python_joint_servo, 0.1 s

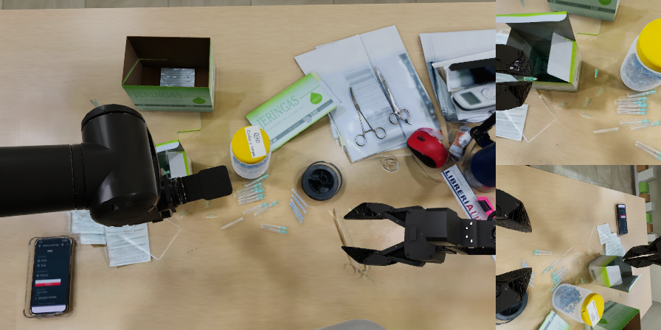R joints 64 -88 -42 -137 -46 14 36, 285 -133 179, 7 76 -64, 100 -9 0, 49. L joints 61 134 56 -129 106 69 25, 351 221 148, 22 9 -97, -94 -26 -23, 5. Camera 207 46 967, 24 1 -97, 4 -100 0
right.servo_j([1.124, -1.544, -0.733, -2.386, -0.811, 0.245, 0.633])
right.gripper.move(0.049)
left.servo_j([1.057, 2.335, 0.973, -2.251, 1.853, 1.209, 0.439])
left.gripper.move(0.005)

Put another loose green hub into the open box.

left.servo_j([0.998, 2.165, 0.890, -2.377, 1.609, 1.182, 0.347])
left.gripper.move(0.000)
